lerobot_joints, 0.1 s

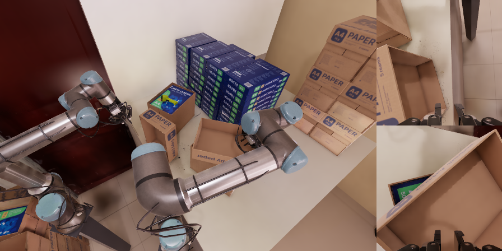R joints 29 -91 78 -70 -70 -17, 414 -577 431, 25 27 -93, 65 67 37, 20. L joints 50 -97 91 -99 -98 -83, 444 53 406, 10 -26 -96, -66 71 -26, 20. Camera -150 -406 1120, 66 13 -74, 19 -98 0
{"right_j1.pos": 29.5, "right_j2.pos": -91.4, "right_j3.pos": 78.4, "right_j4.pos": -70.1, "right_j5.pos": -69.6, "right_j6.pos": -17.5, "right_grip.pos": 23, "left_j1.pos": 49.8, "left_j2.pos": -96.7, "left_j3.pos": 91.1, "left_j4.pos": -98.7, "left_j5.pos": -98.0, "left_j6.pos": -83.3, "left_grip.pos": 23}

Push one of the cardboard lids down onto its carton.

{"right_j1.pos": 25.1, "right_j2.pos": -78.4, "right_j3.pos": 64.6, "right_j4.pos": -61.0, "right_j5.pos": -67.7, "right_j6.pos": -8.4, "right_grip.pos": 23, "left_j1.pos": 45.4, "left_j2.pos": -86.3, "left_j3.pos": 82.9, "left_j4.pos": -102.6, "left_j5.pos": -105.4, "left_j6.pos": -104.1, "left_grip.pos": 23}
